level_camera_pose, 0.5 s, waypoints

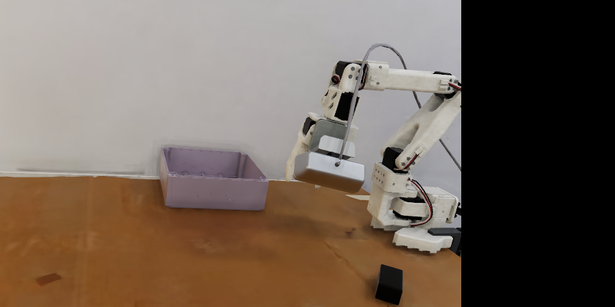R 135 194 589, -12 99 -4, 99 12 2, 35. Camera 274, 4 28 96, 99 -14 0
R534548397488599496599512502035

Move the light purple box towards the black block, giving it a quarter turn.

R524548413495600499599505516034
